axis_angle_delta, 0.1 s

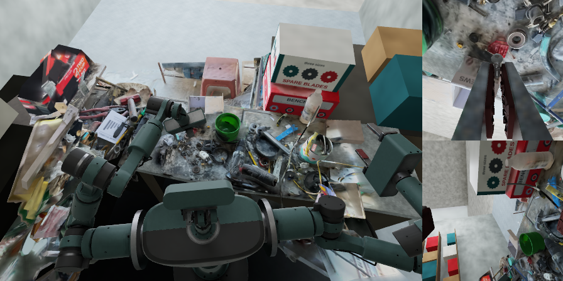R 179 -490 387, 94 -1 -35, -35 -1 -94, 86. L 443 31 139, 38 -9 -92, -19 97 -17, 4. Camera -129 -20 983, 51 -3 -86, -9 -100 -2

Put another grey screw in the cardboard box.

right position: 0.0 0.0 0.0
left position: 5.8 -1.2 0.7; rotation: -0.95 0.08 0.30 6.7; gripper: 0.0
